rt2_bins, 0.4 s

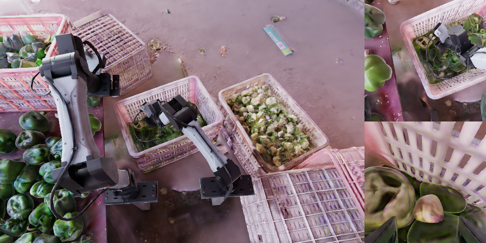R 472 168 160, 47 53 -70, 75 -67 0, 54. L 280 233 665, 47 -1 -88, -3 -100 -1, 98. Camera -180 -18 1202, 51 -1 -86, -6 -100 -2

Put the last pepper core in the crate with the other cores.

0 132 133 121 129 128 119 115 128 128 128 128 128 128 0
